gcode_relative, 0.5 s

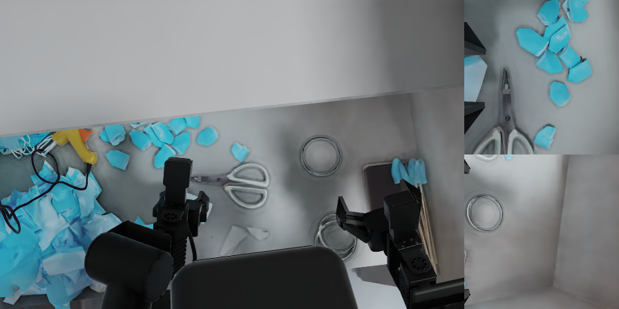R 250 -242 164, 79 10 -60, 15 -99 4, 107. L 281 97 58, 45 -10 -89, -21 -98 1, 52. Camera 152 18 1208, 18 -2 -98, -11 -99 0

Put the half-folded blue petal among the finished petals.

T2 G91 G1 X63.7 Y-91.2 Z0.0 A-1.2 B-6.8 C-9.2 S52.1
